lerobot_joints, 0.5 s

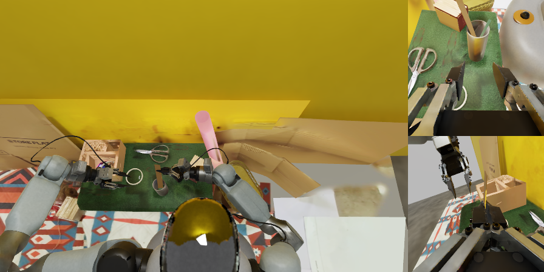R joints -40 70 -16 97 36 -20 -41, 350 221 212, 1 100 -8, 95 -4 -30, 2. L joints 129 -11 -83 -97 -42 -11 75, 295 348 188, 7 -74 -67, -100 -9 0, 40. Camera 53 3 1261, 42 2 -91, 8 -100 1
{"right_j1.pos": -40.5, "right_j2.pos": 70.3, "right_j3.pos": -16.1, "right_j4.pos": 97.2, "right_j5.pos": 35.6, "right_j6.pos": -19.6, "right_j7.pos": -40.5, "right_grip.pos": 2, "left_j1.pos": 128.9, "left_j2.pos": -11.1, "left_j3.pos": -82.6, "left_j4.pos": -96.9, "left_j5.pos": -41.5, "left_j6.pos": -11.0, "left_j7.pos": 75.4, "left_grip.pos": 44}

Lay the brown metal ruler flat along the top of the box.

{"right_j1.pos": -35.8, "right_j2.pos": 69.8, "right_j3.pos": -13.8, "right_j4.pos": 105.8, "right_j5.pos": 39.5, "right_j6.pos": -28.8, "right_j7.pos": -35.9, "right_grip.pos": 0, "left_j1.pos": 133.7, "left_j2.pos": -10.5, "left_j3.pos": -86.4, "left_j4.pos": -96.9, "left_j5.pos": -42.2, "left_j6.pos": -11.7, "left_j7.pos": 74.7, "left_grip.pos": 43}
